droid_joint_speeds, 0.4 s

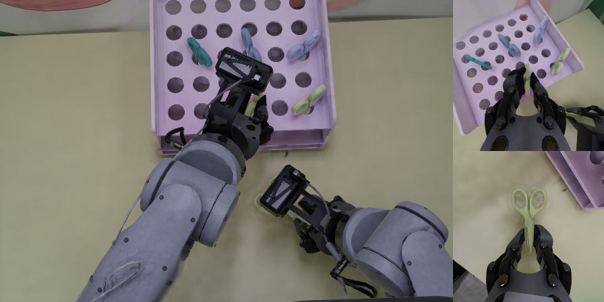R joints -86 -74 67 -109 -74 -24 71, 343 -75 42, 29 38 -88, 79 -61 -1, 18. L joints 70 -84 -56 -97 80 10 -49, 499 4 150, 73 -34 -60, -42 -91 1, 8. Camera 186 46 1037, 26 0 -97, 0 -100 0

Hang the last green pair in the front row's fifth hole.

[0.00, 0.01, 0.04, -0.14, 0.09, 0.00, 0.06, 1.00, 0.00, 0.01, 0.01, -0.08, 0.02, 0.02, -0.09, 0.66]
